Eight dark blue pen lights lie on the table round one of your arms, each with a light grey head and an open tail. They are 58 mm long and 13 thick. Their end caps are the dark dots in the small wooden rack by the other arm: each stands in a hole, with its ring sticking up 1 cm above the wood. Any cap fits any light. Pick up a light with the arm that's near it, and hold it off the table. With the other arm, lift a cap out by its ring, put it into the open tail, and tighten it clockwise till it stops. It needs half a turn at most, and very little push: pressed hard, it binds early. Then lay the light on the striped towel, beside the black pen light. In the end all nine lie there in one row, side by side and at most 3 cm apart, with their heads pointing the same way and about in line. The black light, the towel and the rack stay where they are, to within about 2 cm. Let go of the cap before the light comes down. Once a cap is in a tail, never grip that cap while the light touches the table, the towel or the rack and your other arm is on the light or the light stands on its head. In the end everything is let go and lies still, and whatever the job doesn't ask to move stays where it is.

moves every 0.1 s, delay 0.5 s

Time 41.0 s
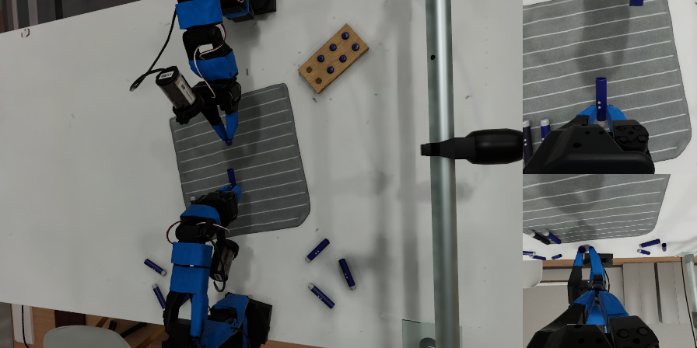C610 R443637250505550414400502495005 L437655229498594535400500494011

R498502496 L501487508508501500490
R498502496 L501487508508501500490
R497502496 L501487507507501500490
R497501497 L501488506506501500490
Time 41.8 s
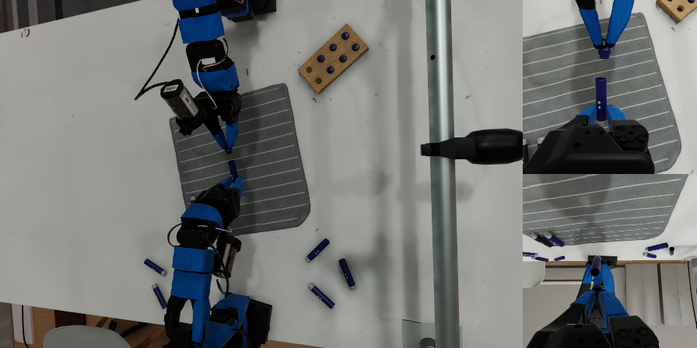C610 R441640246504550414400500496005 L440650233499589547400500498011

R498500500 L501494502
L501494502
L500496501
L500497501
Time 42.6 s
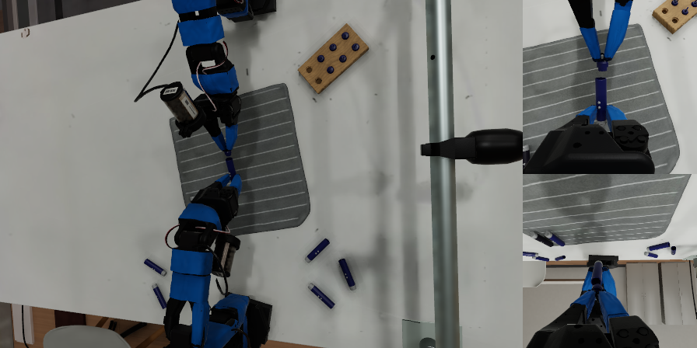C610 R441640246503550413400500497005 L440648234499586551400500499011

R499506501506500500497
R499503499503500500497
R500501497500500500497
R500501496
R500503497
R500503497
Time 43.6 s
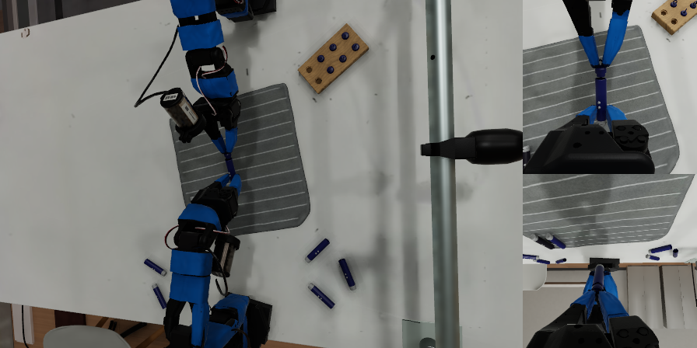C610 R441641244503552414400500497005 L440648234500586551400500499011

hold
R500500499500505493497
R500499498500509486497
R499499498500510483497
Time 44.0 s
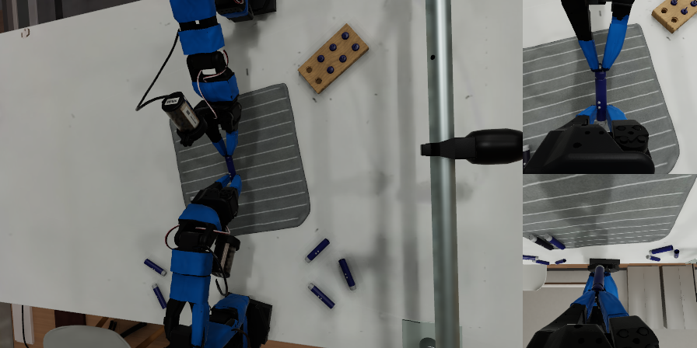C610 R441642243503552414400500497005 L440648234500586550400500499011

R499499498500511483497
R499499498501510483497
R499499498501510483497
R499499498500510483497
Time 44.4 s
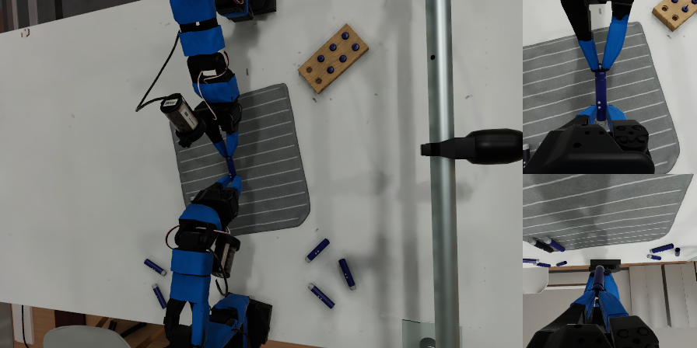C610 R441642243503552415400506501005 L440648234500587550400500499011

R499498498500510483497
R499499499501510483497
R498498498500510483497
R498498498500510483497
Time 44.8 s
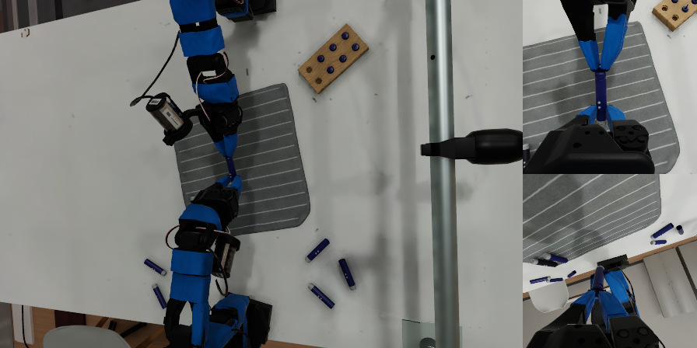C610 R440641242502552414406531516005 L440648234500587550400500499011

R499498498500510484497
R498497498499510483497
R498497498499511483497
R498498499500511483497
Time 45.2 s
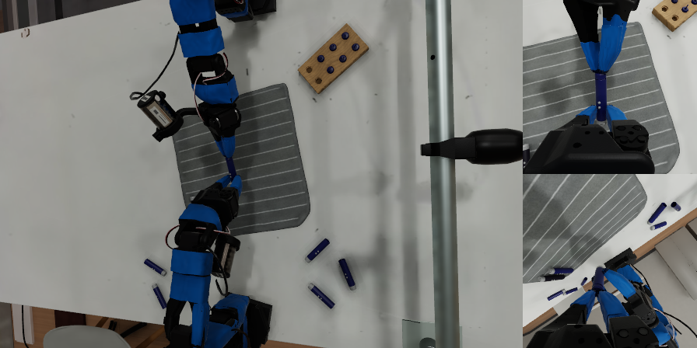C610 R440641242502551414421553530005 L440648234500587550400500499011

R498498499500511483497
R498498499500511483497
R498498499499510484497
R497498499499510484497
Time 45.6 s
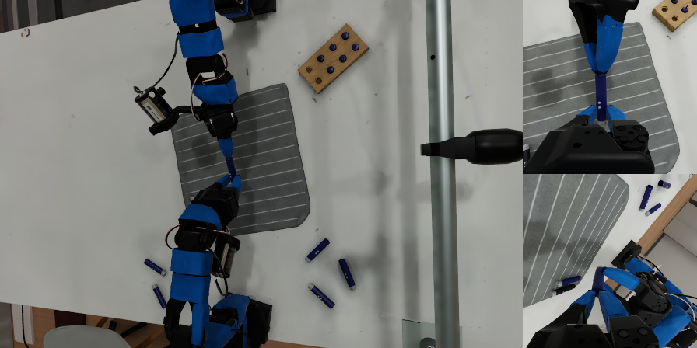C610 R439640241502551414442570540005 L440648234500587550400500499011

R497499499500511483497
R498500500500511483497
R497499500500511483497
R497499500500511483497
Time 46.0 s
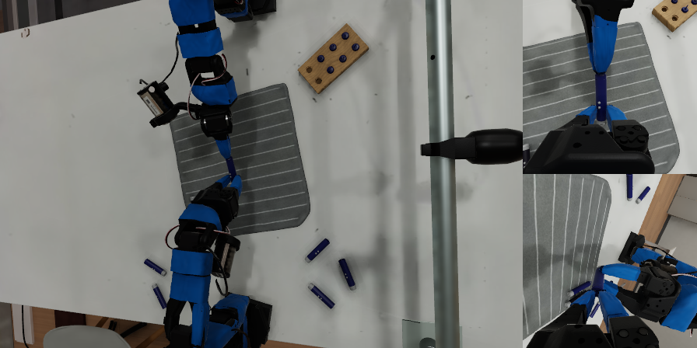C610 R438640241501551414468582548005 L440648234500587550400500499011

R497499500499511483497
R497499500499511483497
R497500500500511483497
R498501500500511483497
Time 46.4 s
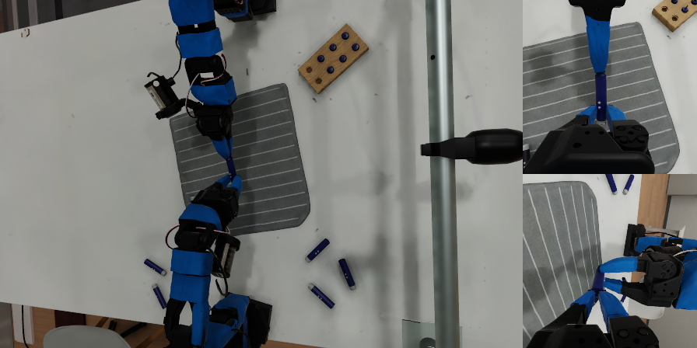C610 R437640241501551414497586551005 L440648234500587550400500499011

R500500500500500500497
R500500500500500500497
R500500500500503495497
R500500500500502497497
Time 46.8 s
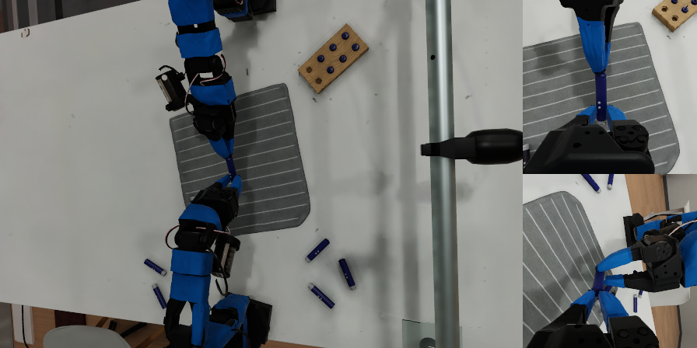C610 R436640241500551414526583550005 L440648234500587550400500499011

hold
hold
R499500500500505492497
R498501501500509485497
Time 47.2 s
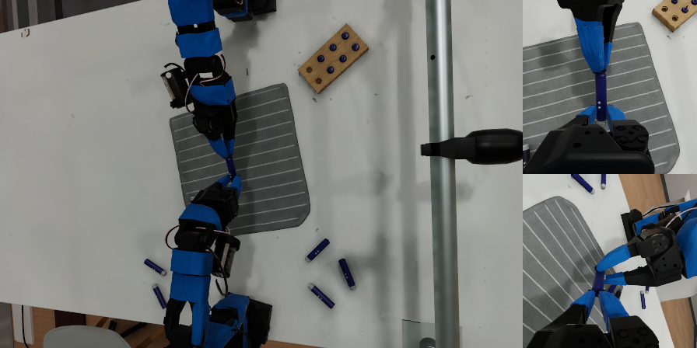C610 R436640241500552414535580549005 L440648234500587550400500499011

R498501501499510484497
R498501501499510484497
R497501501499511483497
R497501501499511484497
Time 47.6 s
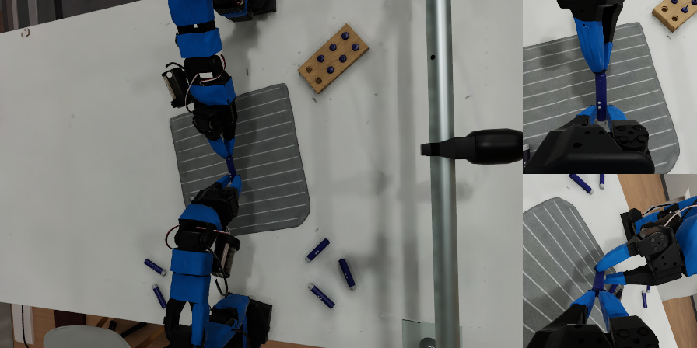C610 R436640241500552414538579548005 L440648234500587550400500499011

R498501501499510484497
R498501501499510484497
R498500502500506490514
R499499502500502497511
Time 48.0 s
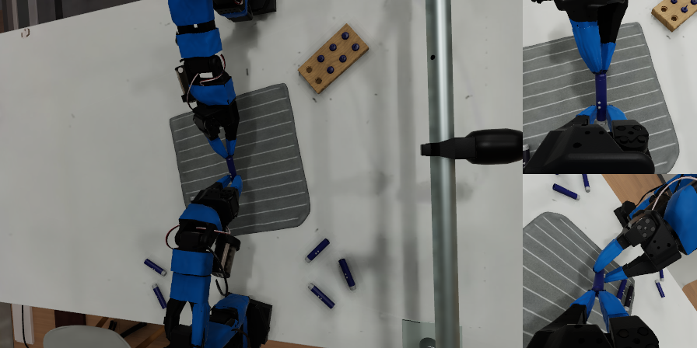C610 R435640241500552415562567541005 L440648234500587550400500499011

R500494510502498503508 L495506492497495498490
R500489519505496507500 L490511484494490496490
R506490517505493508500 L489515482488487495490
R512498513506491507500 L489517483483487495490
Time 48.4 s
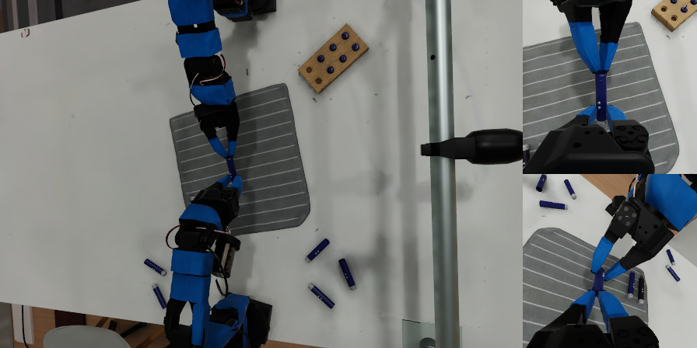C610 R435641241500552415580552531005 L440648234500587550400500499011

R513501509506490506500 L489512487485487496490
R515501506505490506500 L490510489487487496490
R515502506505489506500 L490510489488487496490
R514503507506489506500 L490509488488486496490
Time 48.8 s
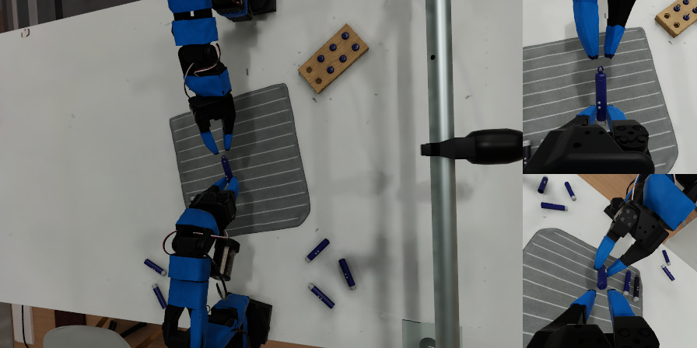C610 R434637245499552415577555533014 L438648233498586551400503493011

R514504507506489506500 L490509487487486496490
R514503506505489506500 L491509488487487496490
R513502507504489506500 L491510488487486496490
R513502507504489506500 L491509488488486496490
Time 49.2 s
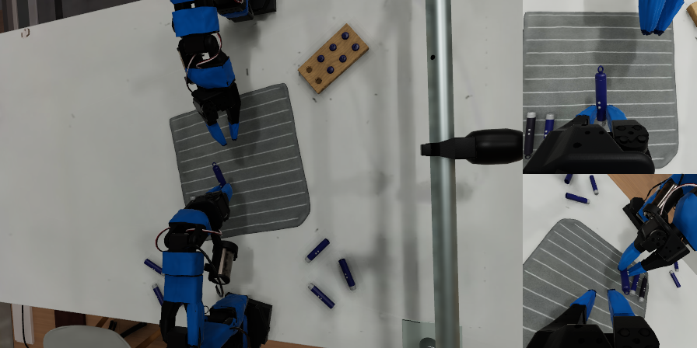C610 R439638248504560420567558547014 L434650229496592539404507474011

R513503508505489506500 L492508487488486496490
R513503508505489506500 L492508487488486496490
R512502507504489506500 L496507490491470494490
R512502508504488506500 L499506493495453492490
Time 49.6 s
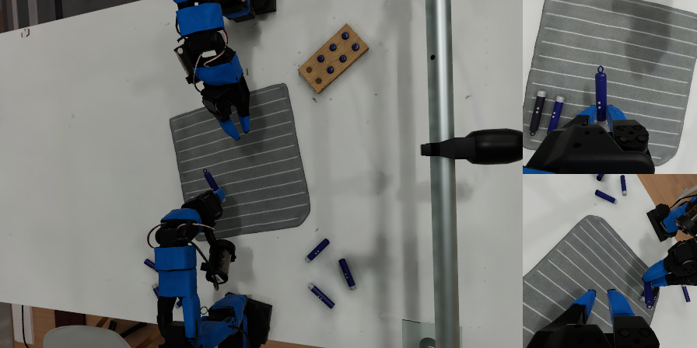C610 R444640251509567426554559560014 L430651227495596527411508456011

R512503509504489506500 L501506494497450492490
R511503509505489506500 L502507493496450492490
R510503509504489506500 L501506493496450492490
R510503509504489506500 L502505493497451492490
